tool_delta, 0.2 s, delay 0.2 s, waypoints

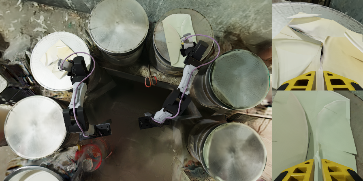R 321 1163 375, -8 67 74, 92 -24 31, 9. L -406 1183 249, -74 51 44, 38 -23 90, 8. Camera 2111, 2 100 7, 100 -2 0

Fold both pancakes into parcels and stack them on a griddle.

R501500499500499499491 L504502499498501498492
